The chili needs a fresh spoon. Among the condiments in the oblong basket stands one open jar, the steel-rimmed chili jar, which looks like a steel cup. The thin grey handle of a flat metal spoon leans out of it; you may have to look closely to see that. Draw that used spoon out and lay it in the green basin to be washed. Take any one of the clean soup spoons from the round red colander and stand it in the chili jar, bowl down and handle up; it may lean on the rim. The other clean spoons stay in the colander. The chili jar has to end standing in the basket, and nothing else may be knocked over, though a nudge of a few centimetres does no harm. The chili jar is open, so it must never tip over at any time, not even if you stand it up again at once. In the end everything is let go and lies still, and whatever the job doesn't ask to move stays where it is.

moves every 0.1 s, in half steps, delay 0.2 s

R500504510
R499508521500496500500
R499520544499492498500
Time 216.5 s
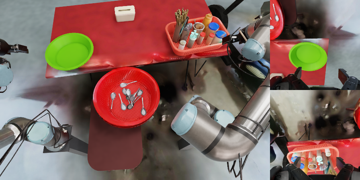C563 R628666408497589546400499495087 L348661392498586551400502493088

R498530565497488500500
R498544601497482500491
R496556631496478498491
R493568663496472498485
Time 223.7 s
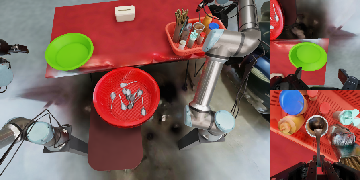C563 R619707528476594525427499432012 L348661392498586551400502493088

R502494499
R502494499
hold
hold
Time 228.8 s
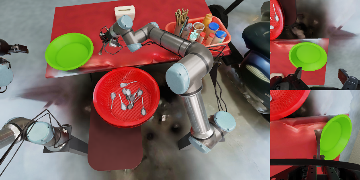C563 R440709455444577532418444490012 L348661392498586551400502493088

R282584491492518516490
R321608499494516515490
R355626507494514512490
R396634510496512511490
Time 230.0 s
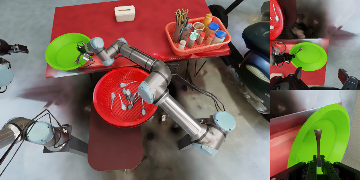C563 R394741458440571537425434505012 L348661392498586551400502493088

R490530503498500501515
R494520499498500501515
R496512498500500500515
R499510498500500500513
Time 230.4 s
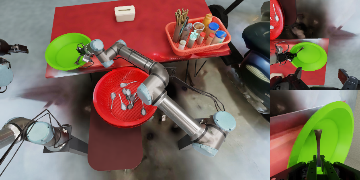C563 R392745459440571537426433506014 L348661392498586551400502493088

R499508498
R499506498
R499506498
R499504498
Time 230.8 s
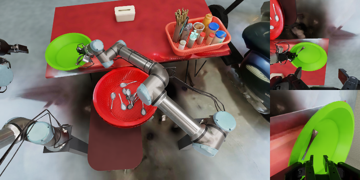C563 R391746459439571537426433506027 L348661392498586551400502493088

hold
hold
hold
hold
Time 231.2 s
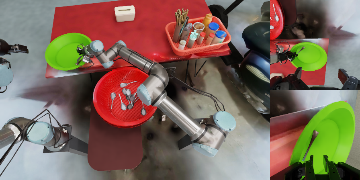C563 R391747459440571537426433506028 L348661392498586551400502493088

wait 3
R506492498
R509484495
R521460488499500498500
R532432482
R549408472498498497500
R563388461496496495500
R578396441493490488500
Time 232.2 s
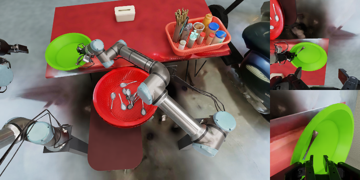C563 R393744457440571536425434506028 L348661392498586551400502493088

R591410425489486483500
R609444402483480472500
R621472382477474465500
R631494366473470460500
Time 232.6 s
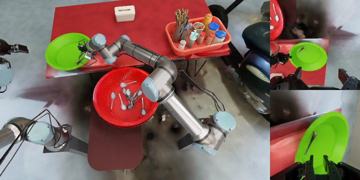C563 R402732451442575532422438505028 L348661392498586551400502493088

R640508357470466455500
R643518352469464454500
R645522348467464452500
R643534349467464452500
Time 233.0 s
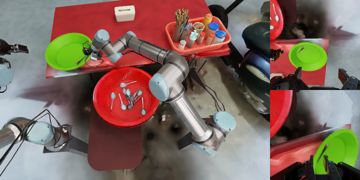C563 R417731436453586517413452501028 L348661392498586551400502493088

R643544349467464452500
R639566353469464454500
R635582358470464455500
R627608367471468457500
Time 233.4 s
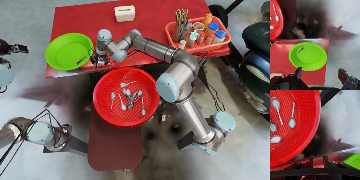C563 R434735418470595499405470493028 L348661392498586551400502493088

R619626376473468460500
R606636389476472463500
R595640400478474466500
R580628417482480471500
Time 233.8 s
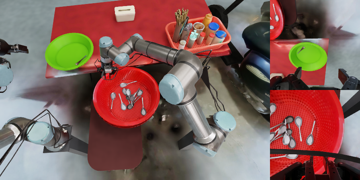C563 R449748402489598484403486482028 L348661392498586551400502493088

R568618428484482477500
R552592446488486481500
R537568460492490486500
R526544475494494492500
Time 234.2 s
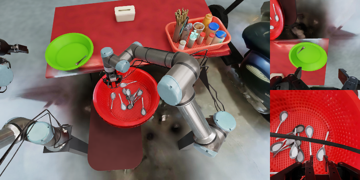C563 R459763392503597476404497474028 L348661392498586551400502493088

R516528485496496495500
R508516491
R505508496
R503506498
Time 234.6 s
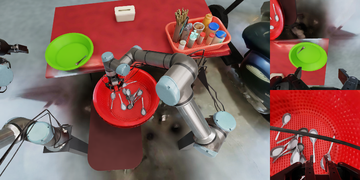C563 R462769388508596473404500471028 L348661392498586551400502493088

R502504499
hold
hold
hold
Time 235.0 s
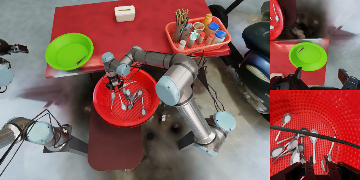C563 R463770388509596473405500470028 L348661392498586551400502493088

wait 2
R500506500
R501514502
R507538505
R509560508500498500500
R513588513
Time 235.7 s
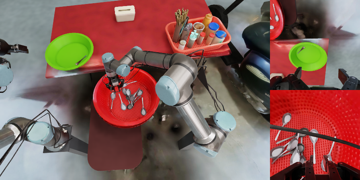C563 R463771387509596473405500470028 L348661392498586551400502493088

R517608515500496500500
R513610513
R509606508
R507590505
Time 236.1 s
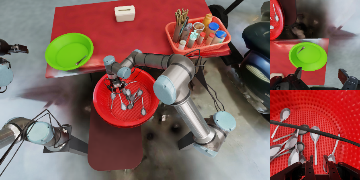C563 R464780389509596473405500469028 L348661392498586551400502493088

R504578502
R501562502
R501550502
R501534502
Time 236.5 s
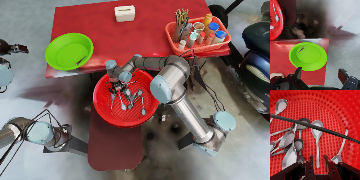C563 R465792389509596473405500468028 L348661392498586551400502493088

R501520502
R501510502500500500472
R501504502500500500472
R501502502500500500472
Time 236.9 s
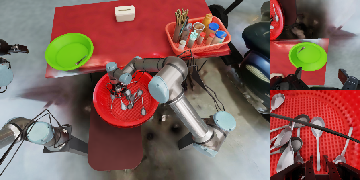C563 R465797389509596473405500468028 L348661392498586551400502493088

hold
R500498500500500500483
R500498500500500500491
R500498500500500500491
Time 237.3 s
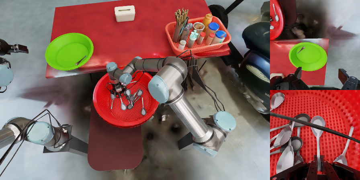C563 R465797389509596473405500468009 L348661392498586551400502493088

R500498500500500500491
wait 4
R500488500
R498480501
R498452501
R498428501
R498388501
R498354501
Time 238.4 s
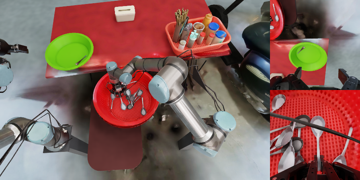C563 R465795389509596473405500468009 L348661392498586551400502493088

R498330501
R498316501
R498328501
R500342500
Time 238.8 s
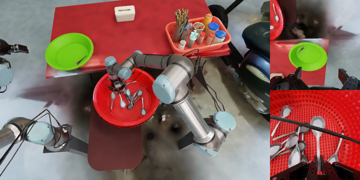C563 R465779389509596473405500468009 L348661392498586551400502493088

R500378500
R500406500
R500440500
R498464501
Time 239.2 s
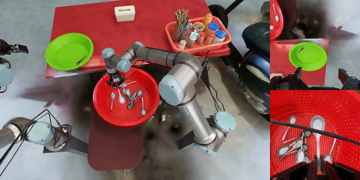C563 R465761389509596473405500468009 L348661392498586551400502493088

R498480501
R498490501
R498494501
R498496501
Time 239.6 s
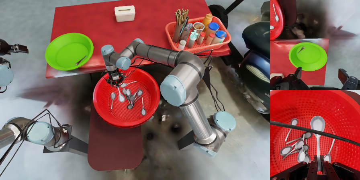C563 R465755389509596473405500468009 L348661392498586551400502493088

hold
hold
hold
hold
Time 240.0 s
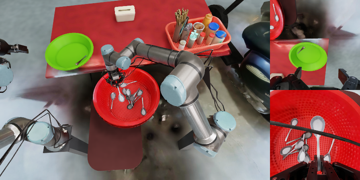C563 R465755389509596473405500468009 L348661392498586551400502493088

hold
R505496503
R513490507503500500491
R533476520507500502491
R551462529511498504491
R579442545516498508491
R600424559522498508491
R625406575526498510491
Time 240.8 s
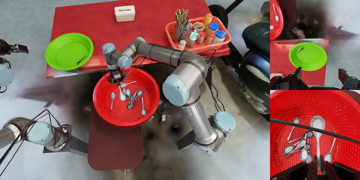C563 R468752392508597476405500468009 L348661392498586551400502493088

R642392584529498511491
R656384591530498512491
R664380595533498512491
R669382599533498512491
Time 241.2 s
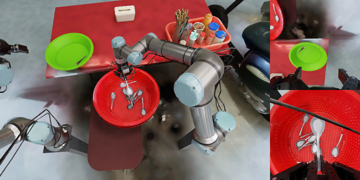C563 R482741400504599486406499467009 L348661392498586551400502493088

R673386600534498514491
R678394604536498513491
R682400606536496513491
R687412608536496513491
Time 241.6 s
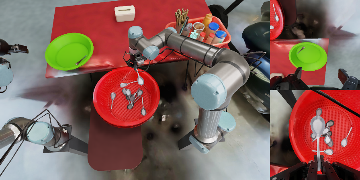C563 R502726412498600499406498466009 L348661392498586551400502493088

R689420608536496513491
R693432610534498514491
R695440612534498514491
R696448613534498514491
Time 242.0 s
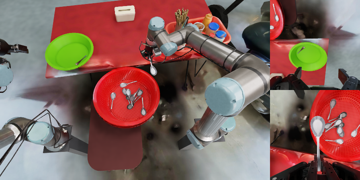C563 R524715426493599514407498464009 L348661392498586551400502493088

R699452613534498514491
R699456613534498511491
R699456613534496511491
R699458613534496511491
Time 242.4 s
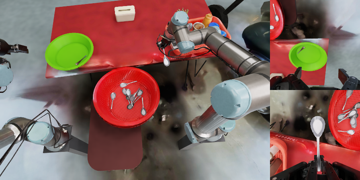C563 R547708440486595528407497463009 L348661392498586551400502493088

R700458615536496513491
R700458615536498513491
R700456615534498514491
R700456615534498514491
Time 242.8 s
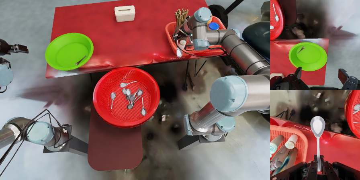C563 R571702454481589541408498462009 L348661392498586551400502493088

R700456615534498514491
R698458616534496514491
R700456618536496513491
R691462627536496513491
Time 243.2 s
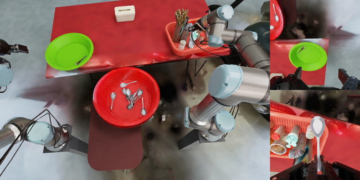C563 R595696468475581553408498461009 L348661392498586551400502493088

R686466636537498514491
R656480650534498514491
R626494660533498512491
R580514666530498512491
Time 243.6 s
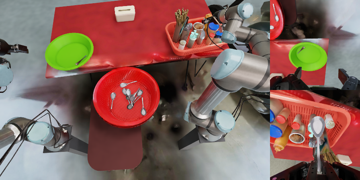C563 R618691483470571564409499459009 L348661392498586551400502493088

R541528672526498510491
R511536657522498508491
R494540642519498508491
R487536610513498507491
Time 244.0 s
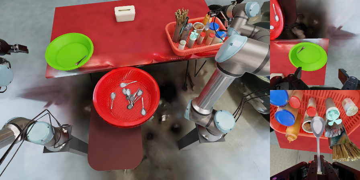C563 R630691503467560573409500458009 L348661392498586551400502493088

R487530584509498505491
R489522554505498503491
R492514532
R495510517
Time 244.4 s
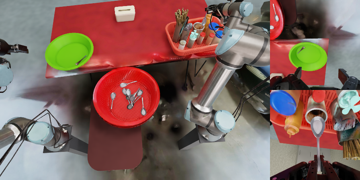C563 R629695517464554576409500458009 L348661392498586551400502493088

R496508508
R498506504
R498506501
R498506501
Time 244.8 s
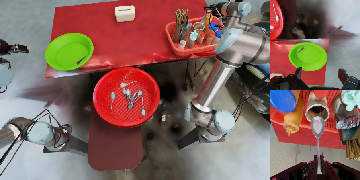C563 R628696520464553576410500457009 L348661392498586551400502493088

R498504501
hold
hold
hold
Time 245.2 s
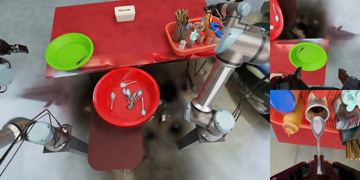C563 R628696520464554576410500457009 L348661392498586551400502493088

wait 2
R498508504
R496518508
R492544519
R487566528
R486588531
R486604531
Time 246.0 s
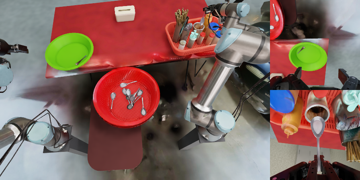C563 R627699521464554576410500457009 L348661392498586551400502493088

R488602527
R489594524
R489578521
R490566520
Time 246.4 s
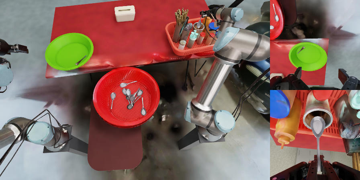C563 R626710525464553576410500457009 L348661392498586551400502493088

R491554517
R492546516
R494532512
R496520508
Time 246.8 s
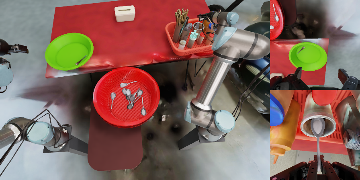C563 R625718528464554576410500457009 L348661392498586551400502493088

R498512504
R500506503
hold
hold
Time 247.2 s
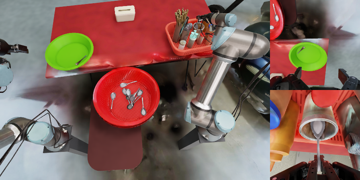C563 R624721529464554576410500457009 L348661392498586551400502493088

hold
hold
R502498499500500500518
R502498499500500500518
R502498499500500500518
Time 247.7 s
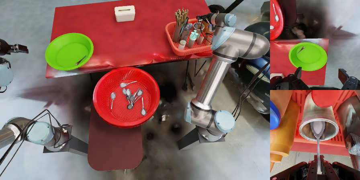C563 R624722529464553576410500457009 L348661392498586551400502493088

R500498500500500500518
R500498500500500500513
hold
hold
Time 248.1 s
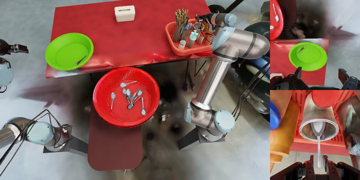C563 R624722529464554576410500457027 L348661392498586551400502493088

hold
hold
hold
hold
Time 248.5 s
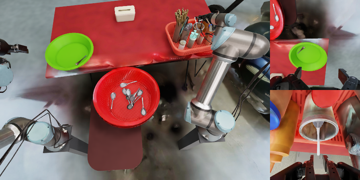C563 R624722529464554576410500457027 L348661392498586551400502493088

hold
R504494492
R508490484
R517474461500500500510
R527462443500500500510
R534440430500500500523
R538424422500500500523
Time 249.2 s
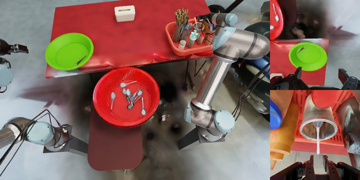C563 R625720527464553576410500457027 L348661392498586551400502493088

R540396415500500500537
R540374412500500500533
R538370416500500500538
R535372422500500500533
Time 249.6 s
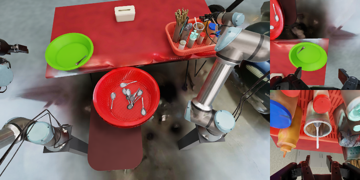C563 R629711518464553576410500457047 L348661392498586551400502493088

R527396438500500500527
R521420453500500500517
R514450469500500500509
R508472481500500500505
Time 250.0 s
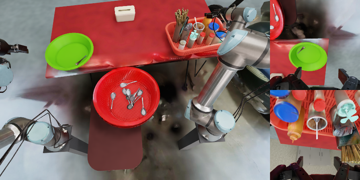C563 R633696509464553576410500457080 L348661392498586551400502493088

R505486491
R503494495
hold
hold
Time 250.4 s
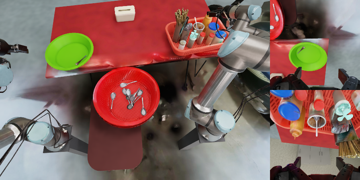C563 R635691506464553576410500457087 L348661392498586551400502493088

hold
hold
hold
hold
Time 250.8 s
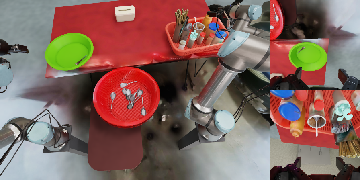C563 R635690506464553576410500457087 L348661392498586551400502493088

hold
hold
hold
hold
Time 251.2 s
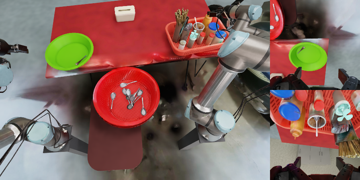C563 R635690506464553576410500457087 L348661392498586551400502493088

hold
hold
hold
hold
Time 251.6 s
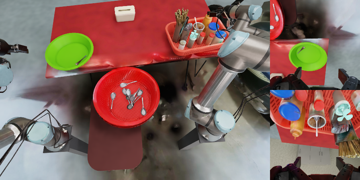C563 R635690506464553576410500457087 L348661392498586551400502493088

done
